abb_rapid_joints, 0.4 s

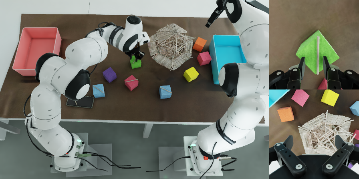R joints 11 11 -19 -82 17 86 121, 595 -382 338, -10 22 -97, -79 58 21, 88. L joints -44 23 4 -103 -2 126 -12, 518 26 81, -2 -1 -100, -39 -92 2, 37. Camera -175 9 1197, 39 0 -92, 3 -100 1
T_ROB_R: MoveAbsJ [11.2,11.1,-18.8,-82.3,16.9,86.4,120.8], vmax, fine, tool0;
T_ROB_R: g_MoveTo 87.6;
T_ROB_L: MoveAbsJ [-43.9,22.6,4.4,-103.0,-2.1,125.6,-11.7], vmax, fine, tool0;
T_ROB_L: g_MoveTo 36.6;

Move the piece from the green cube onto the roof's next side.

T_ROB_L: MoveAbsJ [-45.2,24.2,5.1,-101.3,-1.1,126.3,-13.2], vmax, fine, tool0;
T_ROB_L: g_MoveTo 36.4;
